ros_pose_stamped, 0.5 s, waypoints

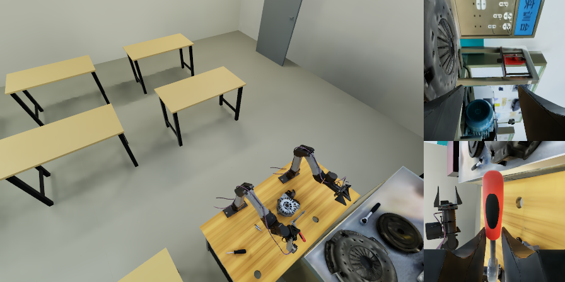R 415 -125 277, 61 73 -30, 7 -43 -90, 18. L 445 332 285, 99 9 7, -8 2 100, 64. Camera 456 -805 1641, -56 33 -76, 50 86 0
right_pose: {position: {x: 0.4146, y: -0.1252, z: 0.2766}, orientation: {x: -0.793, y: 0.144, z: -0.292, w: 0.515}}
right_gripper: {position: 0.0179}
left_pose: {position: {x: 0.4447, y: 0.3323, z: 0.2846}, orientation: {x: 0.451, y: 0.510, z: 0.534, w: 0.502}}
left_gripper: {position: 0.0638}

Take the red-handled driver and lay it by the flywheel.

right_pose: {position: {x: 0.3849, y: -0.0739, z: 0.3328}, orientation: {x: -0.728, y: 0.092, z: -0.214, w: 0.645}}
right_gripper: {position: 0.0000}
left_pose: {position: {x: 0.4167, y: 0.2773, z: 0.2846}, orientation: {x: 0.443, y: 0.490, z: 0.509, w: 0.552}}
